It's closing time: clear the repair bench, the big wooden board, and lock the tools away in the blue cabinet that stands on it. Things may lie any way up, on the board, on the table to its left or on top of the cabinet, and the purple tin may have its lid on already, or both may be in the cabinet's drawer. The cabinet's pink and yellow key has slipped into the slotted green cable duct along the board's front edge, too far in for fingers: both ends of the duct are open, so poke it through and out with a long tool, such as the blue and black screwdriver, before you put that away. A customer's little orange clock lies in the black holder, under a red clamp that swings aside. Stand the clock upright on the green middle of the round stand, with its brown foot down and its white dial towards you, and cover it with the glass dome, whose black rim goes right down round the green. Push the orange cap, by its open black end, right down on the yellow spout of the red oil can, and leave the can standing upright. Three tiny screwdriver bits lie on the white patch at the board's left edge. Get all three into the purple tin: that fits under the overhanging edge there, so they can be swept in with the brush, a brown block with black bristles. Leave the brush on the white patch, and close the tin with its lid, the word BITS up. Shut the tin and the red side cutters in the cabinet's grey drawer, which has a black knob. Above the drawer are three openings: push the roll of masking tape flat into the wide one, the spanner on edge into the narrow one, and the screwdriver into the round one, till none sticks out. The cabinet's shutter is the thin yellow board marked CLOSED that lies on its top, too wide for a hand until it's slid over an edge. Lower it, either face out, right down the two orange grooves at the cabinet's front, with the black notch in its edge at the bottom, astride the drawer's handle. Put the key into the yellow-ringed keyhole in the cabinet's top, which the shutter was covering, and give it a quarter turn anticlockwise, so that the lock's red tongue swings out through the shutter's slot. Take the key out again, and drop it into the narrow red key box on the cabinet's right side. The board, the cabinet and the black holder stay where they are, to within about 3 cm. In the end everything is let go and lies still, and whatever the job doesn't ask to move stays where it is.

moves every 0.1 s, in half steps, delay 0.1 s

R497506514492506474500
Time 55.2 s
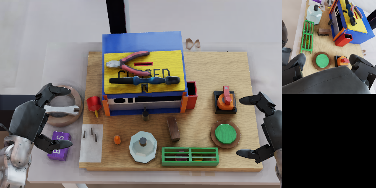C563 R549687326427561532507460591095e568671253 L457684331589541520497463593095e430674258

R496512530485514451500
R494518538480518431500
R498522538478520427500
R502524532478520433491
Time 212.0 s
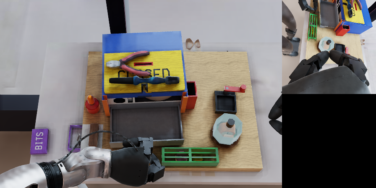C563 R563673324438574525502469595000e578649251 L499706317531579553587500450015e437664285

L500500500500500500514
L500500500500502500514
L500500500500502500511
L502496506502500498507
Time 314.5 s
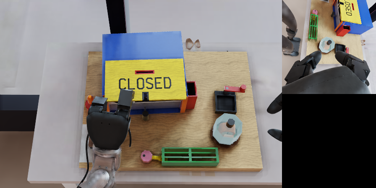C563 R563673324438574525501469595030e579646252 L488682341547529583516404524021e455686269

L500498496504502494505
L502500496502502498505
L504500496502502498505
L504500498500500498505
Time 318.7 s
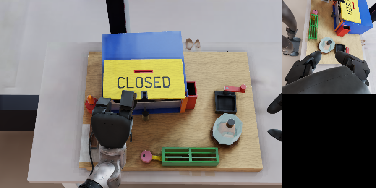C563 R563673324438574525501469595031e579646252 L490686344549524584510403522005e460685273

L511424479490524467499
L509432483485530455499
R486490505492498504500 L507442486481534447499
R471482512485496511500 L507452484481536445499
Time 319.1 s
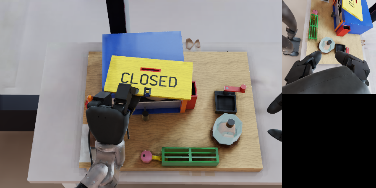C563 R562673324438574524501469595031e579646252 L492675341564519574495404529005e456685270

R459478514477496515500 L507460484481536445499
R457482513473494516500 L505464484479536445499
R457486511471494516500 L505468484479536445499
R459486510471494516500 L505470484481536443499
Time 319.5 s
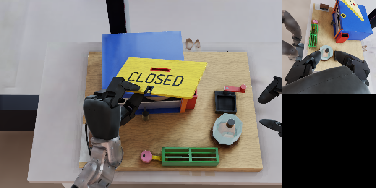C563 R556668327432571515500479598031e578645258 L493669339582504557473415545005e455686269

R459486510473496514500 L507474484481536443499
R461486512473496514500 L505476484481536443499
R461486512471496514500 L505478484479538443499
R461484514471494516500 L505480484479538443499
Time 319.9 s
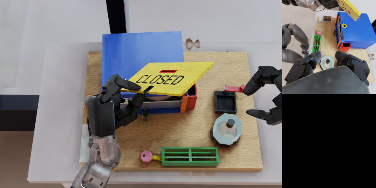C563 R548662331425566501497495600031e576645267 L495665337590479538458437565005e457687268

R463486512471496514500 L505484484479536443499
R463484512473496514500 L505488484481536443499
R461484512473496514500 L505492484481536443499
R461484514473494514500 L505496486479536443499
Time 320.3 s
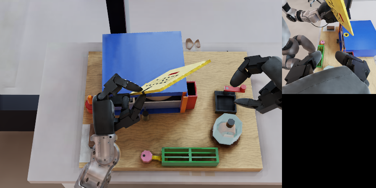C563 R541658333419558489493509599031e572644275 L497663335585453523456461581005e460687266

R459482516473494514500 L505500484479536443499
R459482516475494512500 L505502484479536443499
R463482516475496510500 L505508484479536445499
R463482516475494510500 L507510486477536445499
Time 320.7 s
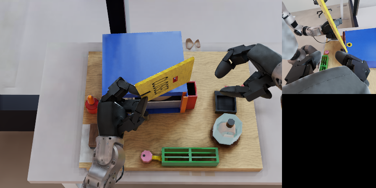C563 R534654336415549479488521597031e567642282 L498663333572432515464483592005e463688265

R479490511482498505500e474486528 L503508490486524463499e508502492
R475490512484496505500 L505512490486524463499
R482492507490498503500e481490517 L505512490491516477499e500500496
R471484510486494507500 L509514487486524465499
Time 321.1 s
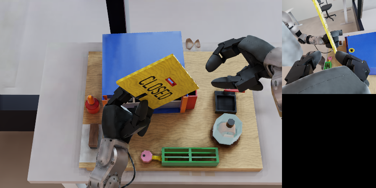C563 R529652338413541473485531594031e562639287 L498665332556418514476500597005e464688264

R482490507490496503500e479486515 L507510490491518477499e498500496
R484494505494496500500e485490511 L506506492493510484499e494500500
R482492507490496501500 L509522489491516477499
R478490505492494502500e477488515 L507518490493514478499e502500498
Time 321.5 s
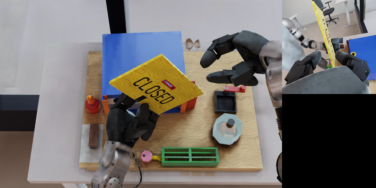C563 R527650340412536470483536592031e559637290 L499667330546412514485508599005e464688263

R473484510488496505500 L507532490486522467499
R482490507492496500500 L507520490491518477499
R486492505 L506514494493510484499
L506504494498504496499
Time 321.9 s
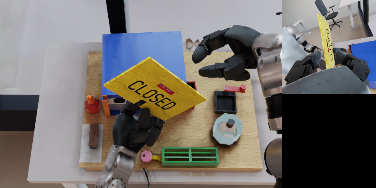C563 R524648341411530467480540589031e554635293 L499670330534407515496515599005e465688263

R492500498 L504502494
R492498498 L504502494
R492498498 L504500494
R496498498 L504498496
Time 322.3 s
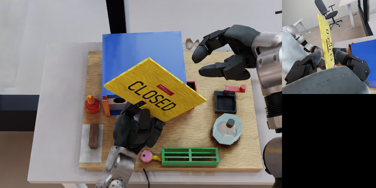C563 R523648341411531466480541589031e554635293 L500671329533407516497516599005e465689263

L502498496
hold
hold
hold
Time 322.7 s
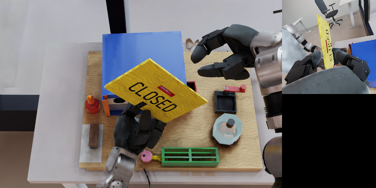C563 R523648341412532465480541589031e554635293 L500671329533407516497516599005e465689263

hold
R491500485514502501500
R484502469528506502500
R467496456536502506500
R461486458537500508500
R472486470528500506500
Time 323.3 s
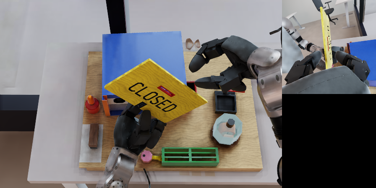C563 R521651336411538473483528594031e561641289 L500671329533407516497516599004e465689263

R477488481518500505500
R481496489508502504500
R482500493504502504500
R490502495
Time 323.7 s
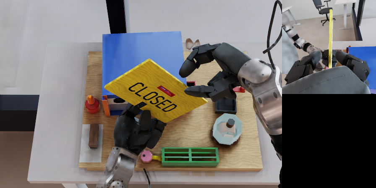C563 R517650333411539477483518597031e562644287 L500671329533407516497516599004e465689263

R490502497
R490504497
R486506495
R488506497
